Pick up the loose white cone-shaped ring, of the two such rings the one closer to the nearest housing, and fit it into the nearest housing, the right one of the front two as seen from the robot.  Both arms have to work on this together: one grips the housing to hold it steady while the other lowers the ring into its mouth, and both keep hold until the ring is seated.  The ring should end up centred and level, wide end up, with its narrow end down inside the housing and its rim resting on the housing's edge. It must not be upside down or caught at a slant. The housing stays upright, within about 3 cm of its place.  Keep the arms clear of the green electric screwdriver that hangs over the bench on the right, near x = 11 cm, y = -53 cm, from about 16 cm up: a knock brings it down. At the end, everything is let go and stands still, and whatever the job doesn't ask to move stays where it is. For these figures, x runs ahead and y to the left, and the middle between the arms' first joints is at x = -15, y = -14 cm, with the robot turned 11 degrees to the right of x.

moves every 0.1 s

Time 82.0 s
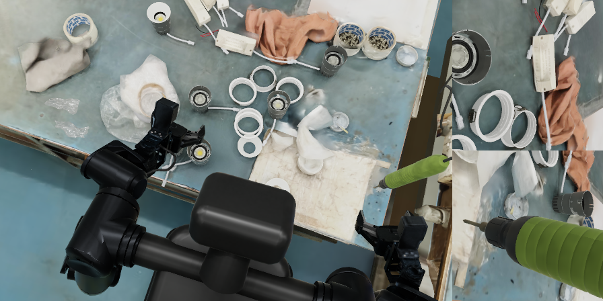C574 R596762288502556583600499498107e552736173 L473766350538560571589496455107e422759251

L505501499501508504479
L511502498502516508479
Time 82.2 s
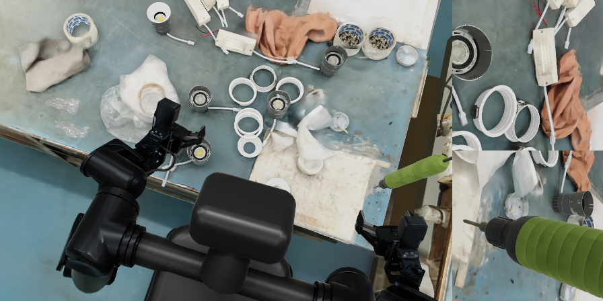C574 R596762288502556583600499498107e552736173 L475767350541561568586500449096e418758254

L517503498503525513484
L522504498504532516500
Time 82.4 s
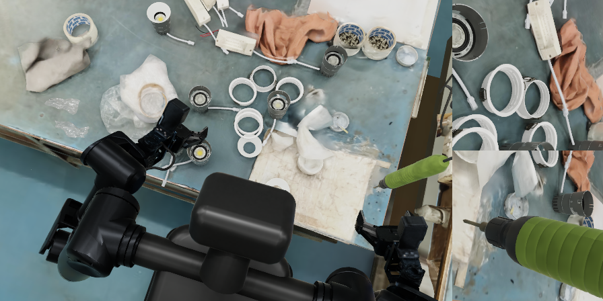C574 R596762288502556583600499498107e552736173 L479768349548563561574508433086e407754263

L522504498505534518500e439454574
L521505498505534519500e450444579
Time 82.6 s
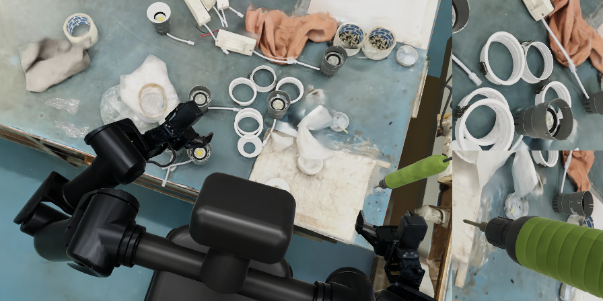C574 R596762288502556583600499498107e552736173 L484769348554568550554518418086e396745277

L519505500505534520500
L520504500505534519500
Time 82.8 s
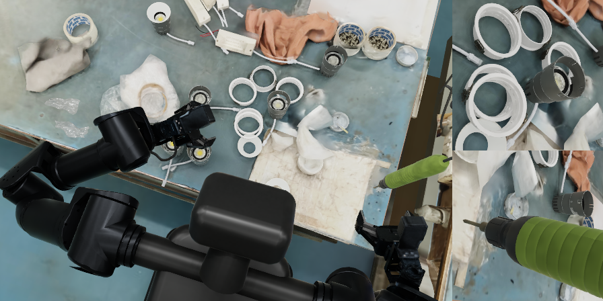C574 R596762288502556583600499498107e552736173 L488770347555574538529526408086e391734292

L520503500506534518500
L520504500506534518500
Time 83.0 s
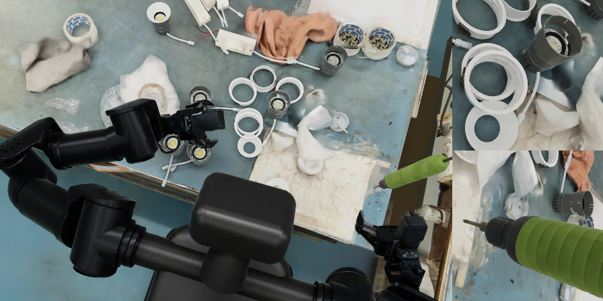C574 R596762288502556583600499498107e552736173 L493771346554580527502531405086e391725304

L521504499505534518500
L521503500505534518500
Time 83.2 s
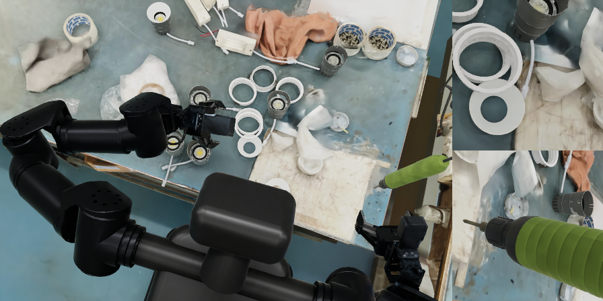C574 R596762288502556583600499498107e552736173 L497772345549586516475532409086e395719313

L522503500505534518500
L521504500505534518500
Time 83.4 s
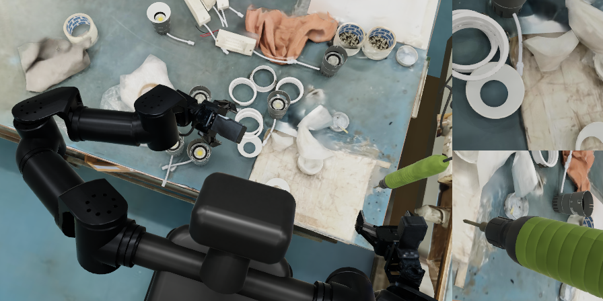C574 R596762288502556583600499498107e552736173 L501773344540591508449530419086e401715320

L521504501505534517500
L521504502505533517500
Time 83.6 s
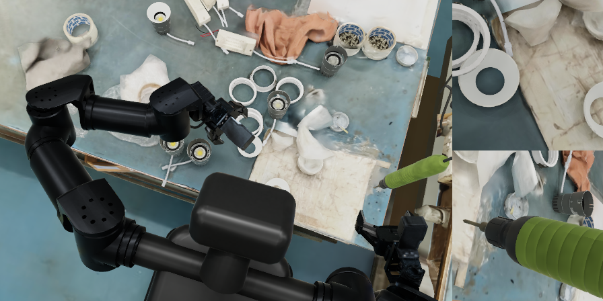C574 R596762288502556583600499498107e552736173 L505774344530595501427524436086e408712326

L521504501505533517500
L522503501505534517500
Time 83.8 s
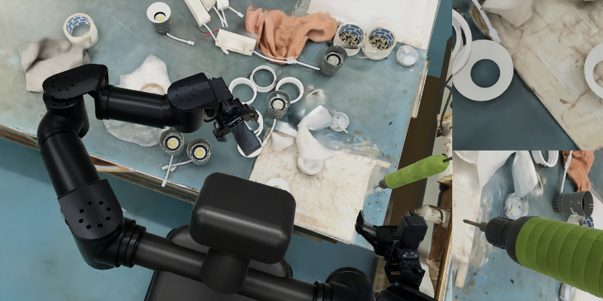C574 R596762288502556583600499498107e552736173 L510775343518598498411515457086e416710331

L519503502505529515500
L517502503504524513500
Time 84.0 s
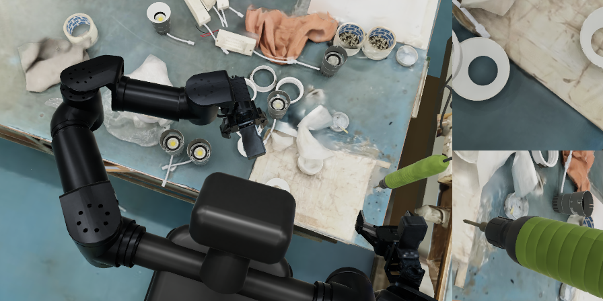C574 R596762288502556583600499498107e552736173 L513776343507600498403507476086e424707335

L512502502503517509500
L508500503502511506500
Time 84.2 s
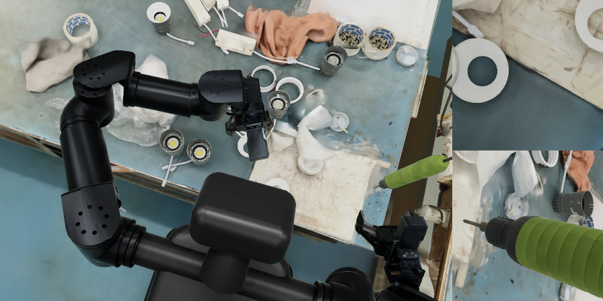C574 R596762288502556583600499498107e552736173 L515776343502600500401502487086e430706336

L502500502501505503500
L501500501
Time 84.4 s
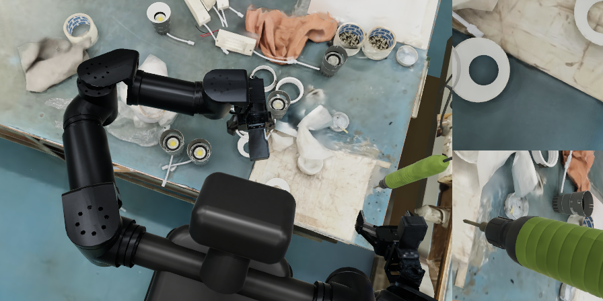C574 R596762288502556583600499498107e552736173 L516776343500600500401500490086e431706337

hold
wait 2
L502509497
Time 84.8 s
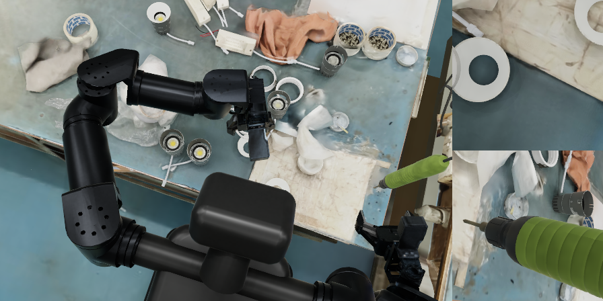C574 R596762288502556583600499498107e552736173 L516777343500600500401500489086e432706336

L503517494
L503532491
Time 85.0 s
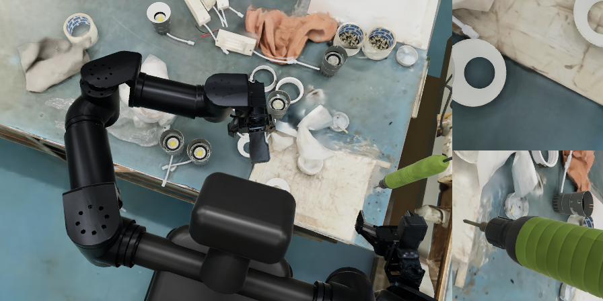C574 R596762288502556583600499498107e552736173 L517780342501600501401501490086e433708336

L503541492
L500546493499501501500
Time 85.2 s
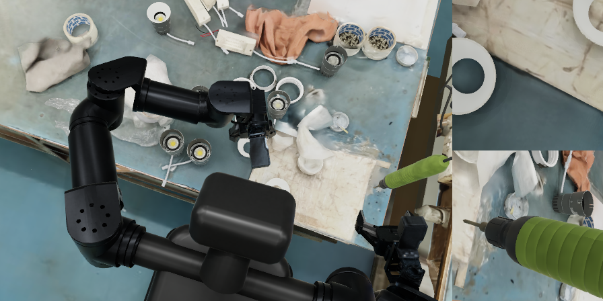C574 R596762288502556583600499498107e552736173 L518789341501600501401501490086e434711335

L499545494
L499538496
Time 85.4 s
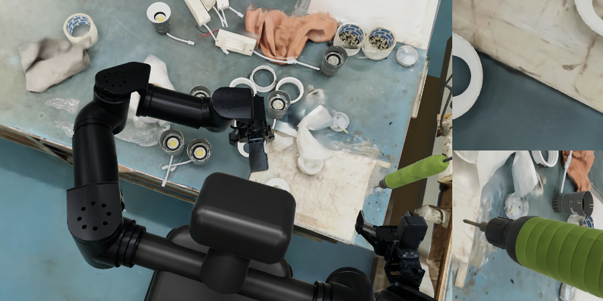C574 R596762288502556583600499498107e552736173 L518797341501600501400501490086e436715334

L499531497
L499521498
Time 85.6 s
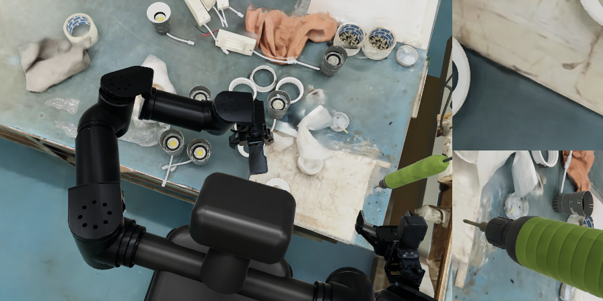C574 R596762288502556583600499498107e552736173 L518802341500600501400501490086e437717334

L499514498
L500507498
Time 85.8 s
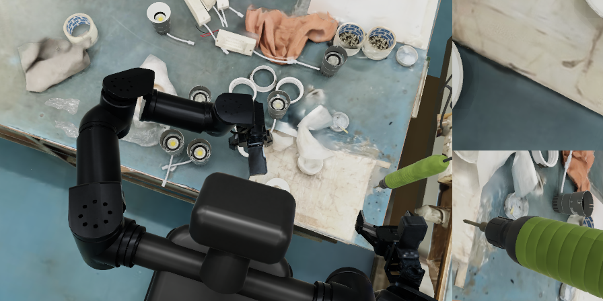C574 R596762288502556583600499498107e552736173 L518804341500600501400500490086e438718333

L500503499
hold
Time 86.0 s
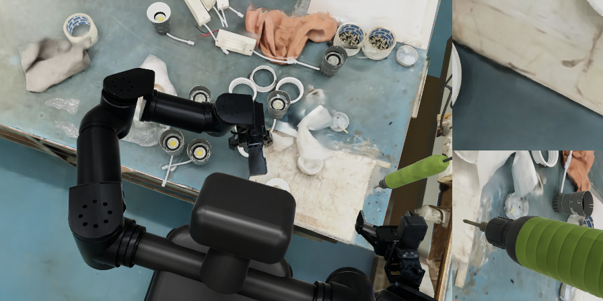C574 R596762288502556583600499498107e552736173 L517805341500600500400500490086e438718333

hold
R500500500500500500494 L500501498500501500494
R500500500500500500494 L500502497500501500494
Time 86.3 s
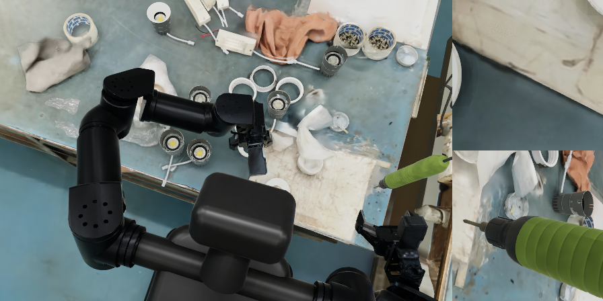C574 R596762288502556583600499498105e553736173 L517805340500600501400500491083e438718333

R500500500500500500488e507493495 L500501497500500500488
R500500500500500500488e507493495 L500501498500500500488
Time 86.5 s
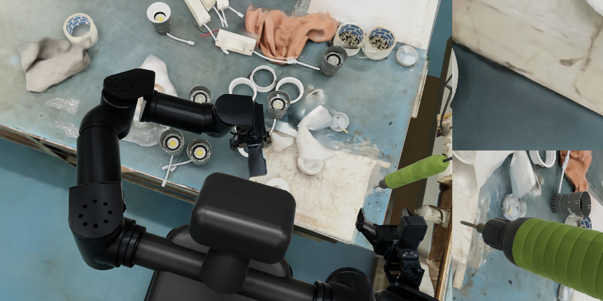C574 R595762288502556583600499498097e553735172 L517805340500600501400500491076e438718333

R487504495500497500488 L500500499500500500488
R471506492502494501491 L500500500499500500488
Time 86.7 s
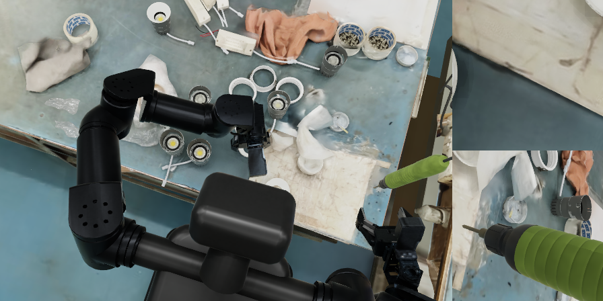C574 R593762288500555584600498501090e552732170 L518805340500600501400500491073e438718333

R449512491503490503495e492454471 L500500499499500500494
R436517492503487504500e503448470 L500500500500500500494
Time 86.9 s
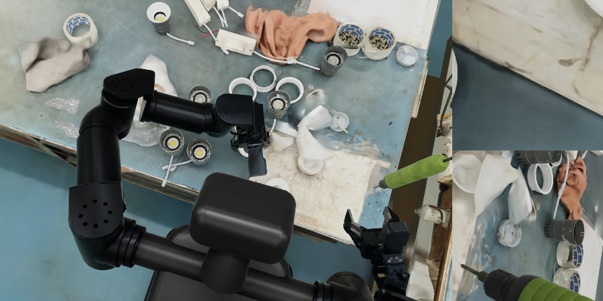C574 R583763287494551586600498509087e550725165 L518805340500600500400500491073e438718333

R429522495502486505500 L497500494500500500494
R429521500502486505500 L494499488500500500504
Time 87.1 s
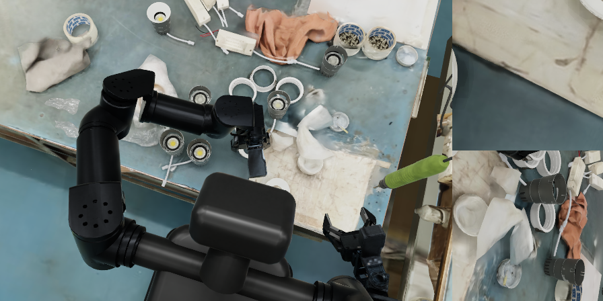C574 R569767287484550585598499519087e552718162 L517805339500600501400501491073e437718333

R430517509504486506500e532495499 L490499480
R431516514504486506500e538509507 L489498476
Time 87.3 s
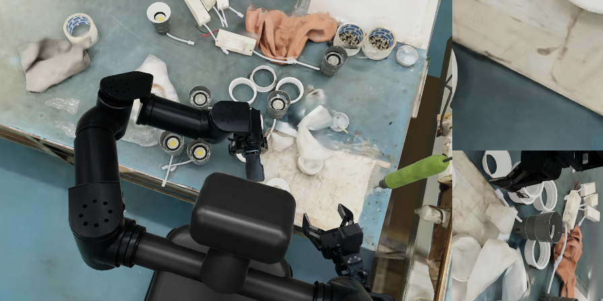C574 R559770288477548585597500526087e555717161 L516804336500600501400501490073e435719333

R432516519504485504500 L488489479499495500500
R434513524505486504500 L489480485499490500500
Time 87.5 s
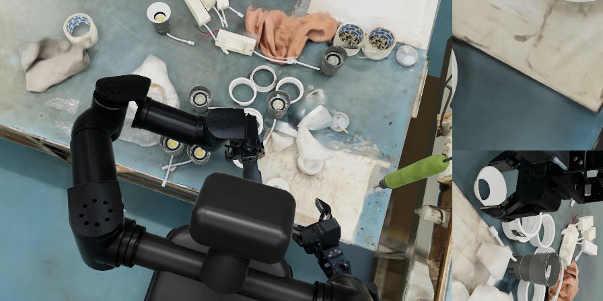C574 R543774292465545582592502538087e562724166 L513802331500600500401500485073e432719332

R437512528506486505500 L486464493500484500500
R438512531506486505500 L482454496500479500500
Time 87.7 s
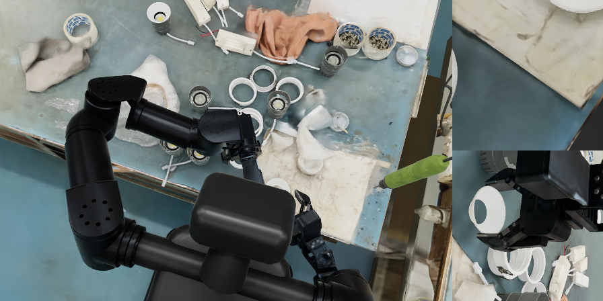C574 R530777298456541580588503548087e565733172 L509795329499600500404499472073e428718332

R440513534506486504500 L476452502500477499500
R441512535506487503500 L471455505500477498500
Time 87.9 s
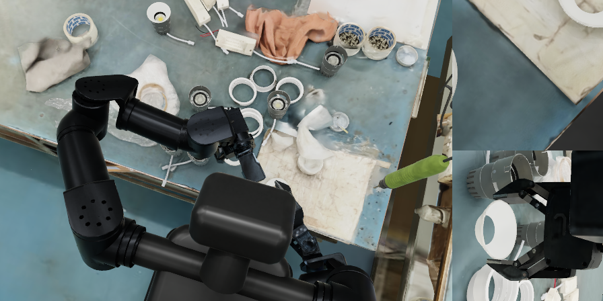C574 R518781304447537576583502556087e565742180 L503785330499600500410499456073e422716331

R444511537506487503500 L461465507500477499500
R444511538505487504500 L455474507501477499500
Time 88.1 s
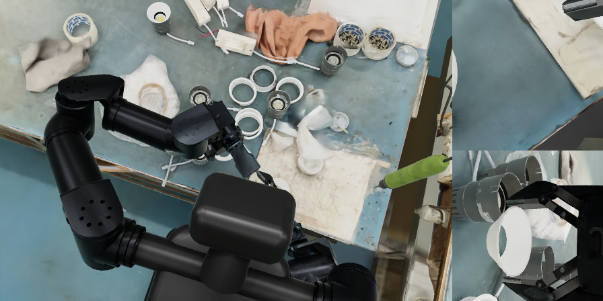C574 R507784311439534572577502564087e564750190 L495779331500600500419500442073e415714329

R452509536505489503500 L456488505501480500500
R459507532505490503500 L460498502500483500500
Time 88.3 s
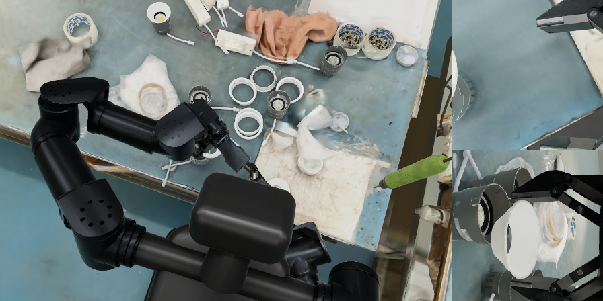C574 R499785316434532568572501569087e562755198 L488777332500600501426500433073e409712327

R473505523503493503500 L472503501499488500500
R484504516502496502500e507509526 L482504500499492500500
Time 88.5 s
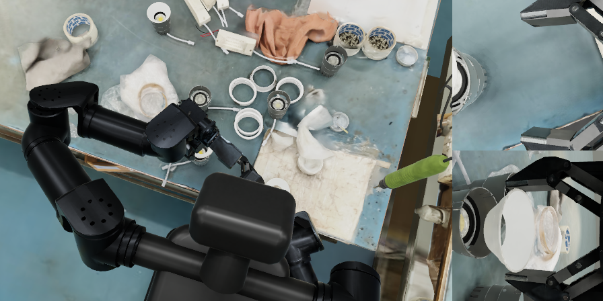C574 R492787321429528565567500574087e561758206 L481778332500600500433500426073e404712324

R493502507e510503514 L492502500500497500500
R499502502 L497501500e498495500
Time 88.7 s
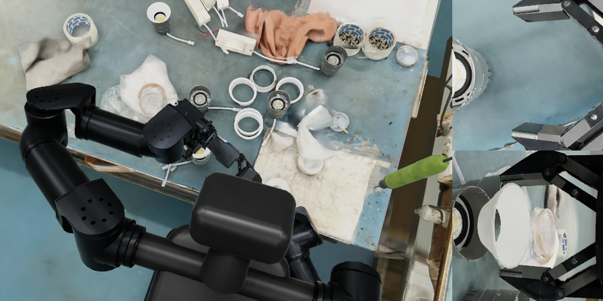C574 R491787323428528564566499575087e562759209 L480779332500600500435500424073e403712323

hold
L500498502
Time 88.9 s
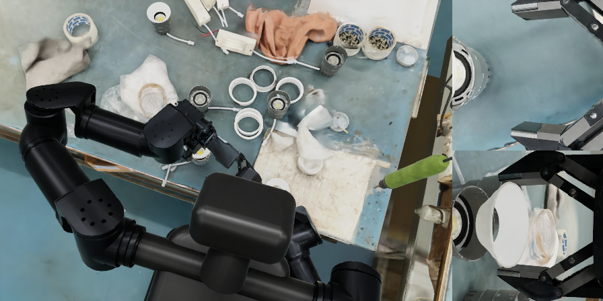C574 R491787323428528564566499575087e562759209 L480779332500600500434500424073e403711324

L500498501
hold
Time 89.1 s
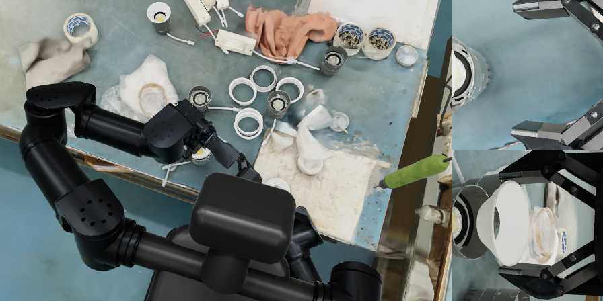C574 R491787323428527564567500575087e562759209 L480779332500600500434500425073e403711324

hold
hold
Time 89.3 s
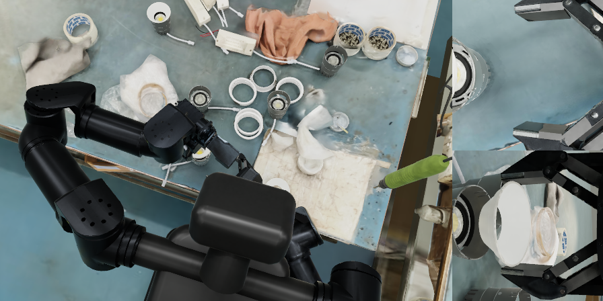C574 R491787322428527564567500574087e562759209 L480778332500600500434500425073e403711324

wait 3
R494505504
R487510509501500501500
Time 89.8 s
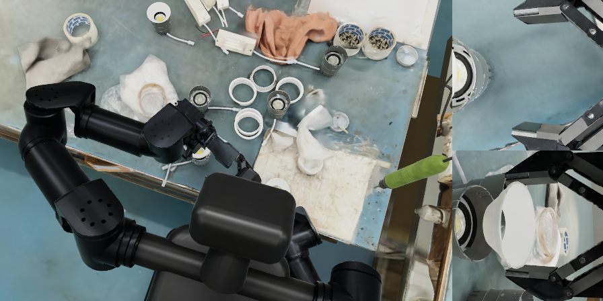C574 R489789323428527564567500574087e561759210 L480778332500600500434500425073e403711324

R478512516502500503500
R474513521503500503500e492508530
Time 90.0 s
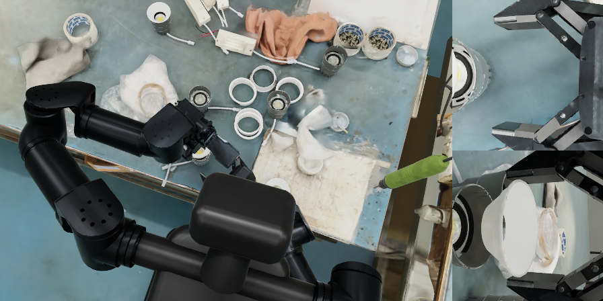C574 R485791326428525565567501574087e559761214 L480778332500600500434500425073e403711324

R476510521503500502500e497506531
R480507519502499501500
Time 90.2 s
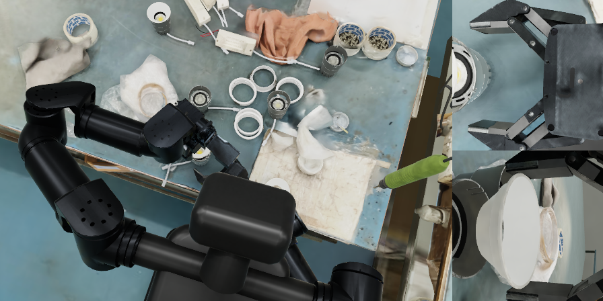C574 R480794330428523565567500574087e558762219 L480778332500600500434500425073e403711324

R487502514
R492500509501500501500
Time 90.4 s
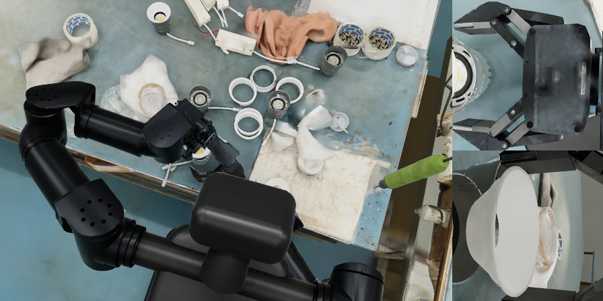C574 R478794332427522565567501574087e557762222 L480778332500600500434500425073e403711324

R496499505501501501494e509500511
R498499502501500500494e510500508
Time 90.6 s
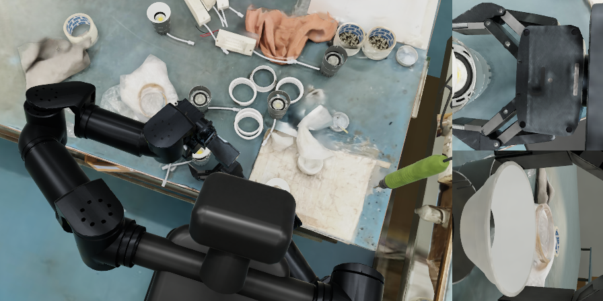C574 R477794333428521566568502573085e558763223 L480778332500600500434500425073e403711324

R500500501501499499488
R500499501500500500488
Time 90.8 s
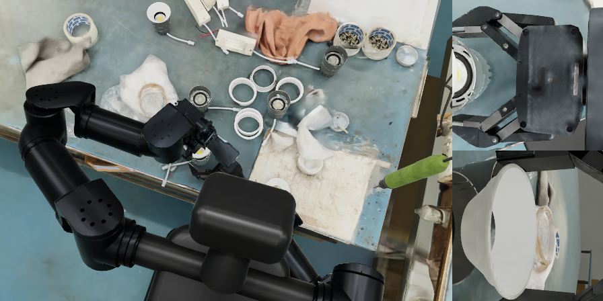C574 R477794333428521566567500574077e559763224 L480778332500600500434500425073e403711324

R500499501500500500488
R500499501500500500488
